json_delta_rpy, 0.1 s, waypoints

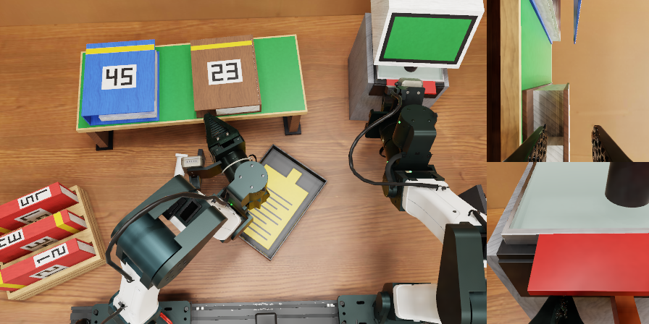R 422 -273 151, 91 -7 -40, -8 -100 0, 0. L 377 95 160, 89 46 0, 0 0 100, 30. Camera 16 22 931, 34 1 -94, -3 -100 -2

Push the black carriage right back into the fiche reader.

{"right": {"position": {"x": -48.2, "y": 15.3, "z": 6.0}, "rotation": {"roll": 0.0, "pitch": -0.2, "yaw": 0.0}}, "left": {"position": {"x": 18.9, "y": 6.6, "z": -0.9}, "rotation": {"roll": 0.0, "pitch": 0.0, "yaw": -0.1}, "grip": 0.31}}
